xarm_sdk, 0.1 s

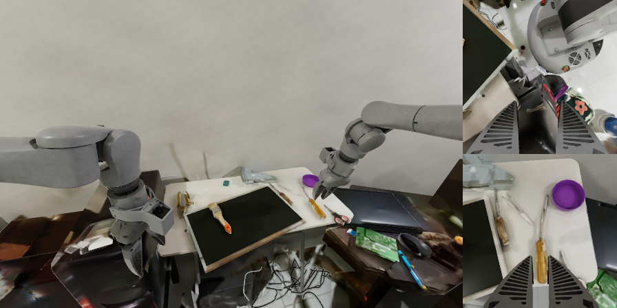R 630 -346 79, 27 4 -96, 15 -99 0, 29. L 348 241 124, 0 0 -100, -94 34 0, 80. Base. Camera 45 27 615, 87 -1 -50, -1 -100 1
right.set_servo_cartesian([630.1, -346.3, 78.7, -180.0, -15.7, 8.3])
right.set_gripper_position(207)
left.set_servo_cartesian([348.5, 241.1, 123.7, -179.9, 0.0, -109.9])
left.set_gripper_position(569)
base.move(0.0, 0.0, 0.0)

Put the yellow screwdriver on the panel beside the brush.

right.set_servo_cartesian([629.5, -346.5, 78.0, -180.0, -15.7, 8.3])
right.set_gripper_position(227)
left.set_servo_cartesian([348.5, 241.2, 123.6, -179.9, 0.1, -110.0])
left.set_gripper_position(584)
base.move(-0.1, -0.1, 0.0)
